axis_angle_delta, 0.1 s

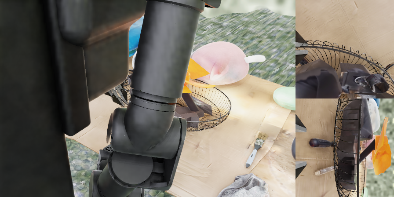R 164 -15 30, 93 15 -35, 16 -99 -1, 48. L 205 111 118, 38 -19 -91, 80 -42 42, 5. Camera -496 -546 756, 65 52 -55, 62 -79 0

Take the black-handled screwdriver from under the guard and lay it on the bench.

right position: 2.3 1.2 -0.2; rotation: 0.30 -0.68 0.67 1.4; gripper: 4.7
left position: 0.0 0.0 0.0; rotation: 0.74 0.16 -0.66 0.1; gripper: 0.0
